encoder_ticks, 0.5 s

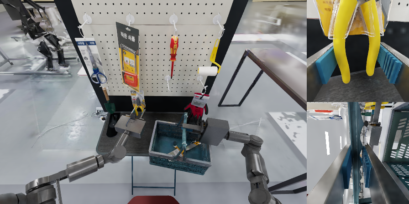R joints 126 -93 -41 -45 54 108 -19, 408 -148 307, 22 98 0, 0 0 -100, 13. L joints -108 -96 152 -55 -82 -42 59, 585 81 225, 95 -31 -4, -31 -95 1, 50. Torso joints 247. Base. Camera 58 0 827, 71 0 -71, 0 -100 0
3485,987,1577,1533,2664,3272,1829,13,821,961,3780,1425,1114,1573,2723,50,247,0,0,2048

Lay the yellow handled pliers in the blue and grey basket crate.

3485,987,1577,1533,2664,3272,1829,0,843,1064,3754,1332,1292,1732,2563,10,247,0,0,2048
